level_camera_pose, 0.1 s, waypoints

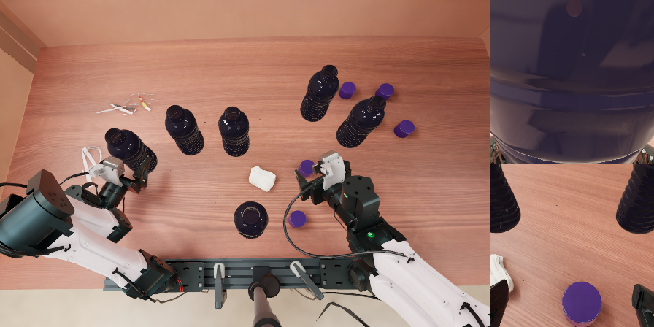R 166 686 213, -36 47 80, 91 -1 42, 91. L -322 713 254, 36 14 92, 93 -1 -36, 75. Camera 787, -2 95 31, 100 2 0
R541671303464547580591499542091 L419678314536514592593499464075

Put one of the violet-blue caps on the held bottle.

R543678302467552579592500539091 L419678314535514592593498464069
